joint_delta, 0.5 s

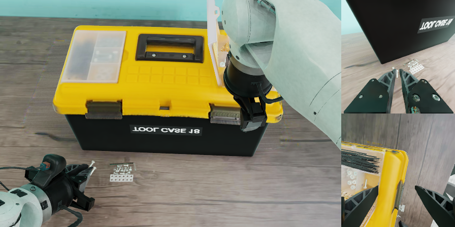R joints -4 -63 14 -57 164 -21 -88, 588 -182 195, 19 -2 -98, -98 -12 -19, 81. L joints 71 -56 -56 -90 -35 29 -3, 554 114 38, 74 -43 -52, -50 -86 0, 8. Camera 89 -51 784, 64 -1 -77, -2 -100 0

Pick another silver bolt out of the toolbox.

R499500502499499500499501 L507507495487495506503499
